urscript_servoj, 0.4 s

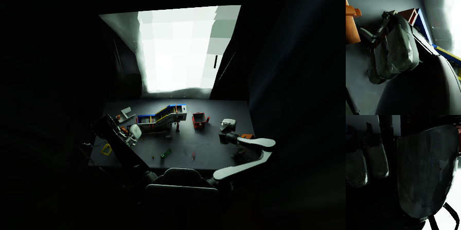R joints -38 -53 54 100 57 -138, 431 -309 57, 11 14 -98, -86 51 -2, 28, tips 30 98 74, 32 44 78, 27 73 8, 43 70 -3, 56 69 -17. L joints 87 -45 45 -28 -65 121, 348 378 57, 19 36 -92, 86 -51 -2, 18, tips 27 -91 78, 28 -46 80, 22 -72 16, 38 -71 6, 54 -70 -5. Camera -198 31 1221, 54 4 -84, 9 -100 2
servoj([-0.6649, -0.9206, 0.9361, 1.7399, 0.9955, -2.4061]) # right
rq_move(180) # right
set_thumb([0.030, 0.098, 0.074]) # right
set_index([0.032, 0.044, 0.078]) # right
set_middle([0.027, 0.073, 0.008]) # right
set_ring([0.043, 0.070, -0.003]) # right
set_little([0.056, 0.069, -0.017]) # right
servoj([1.5246, -0.7888, 0.7780, -0.4828, -1.1328, 2.1040]) # left
rq_move(206) # left
set_thumb([0.027, -0.091, 0.078]) # left
set_index([0.028, -0.046, 0.080]) # left
set_middle([0.022, -0.072, 0.016]) # left
set_ring([0.038, -0.071, 0.006]) # left
set_little([0.054, -0.070, -0.005]) # left

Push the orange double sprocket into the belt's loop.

rq_move(170) # right
set_thumb([0.030, 0.097, 0.074]) # right
set_index([0.032, 0.045, 0.078]) # right
servoj([1.4706, -0.7241, 0.6488, -0.3706, -1.0500, 2.1654]) # left
rq_move(255) # left
set_ring([0.037, -0.071, 0.006]) # left
